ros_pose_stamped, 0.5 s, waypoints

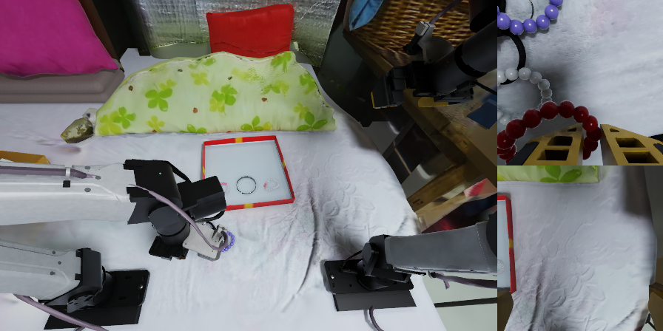R 278 -353 309, 47 0 -88, 1 -100 1, 94. L 76 133 58, -2 7 -100, -97 24 4, 10. Camera -75 -1 556, 61 -6 -79, -5 -100 3
right_pose: {position: {x: 0.2781, y: -0.3532, z: 0.3093}, orientation: {x: 0.970, y: 0.007, z: 0.243, w: 0.001}}
right_gripper: {position: 0.0939}
left_pose: {position: {x: 0.0762, y: 0.1326, z: 0.0577}, orientation: {x: -0.615, y: 0.787, z: 0.036, w: 0.012}}
left_gripper: {position: 0.0099}

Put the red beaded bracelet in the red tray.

right_pose: {position: {x: 0.2782, y: -0.3531, z: 0.3096}, orientation: {x: 0.970, y: 0.007, z: 0.244, w: 0.001}}
right_gripper: {position: 0.0940}
left_pose: {position: {x: 0.0808, y: 0.1202, z: 0.0712}, orientation: {x: -0.619, y: 0.785, z: 0.011, w: 0.002}}
left_gripper: {position: 0.0000}
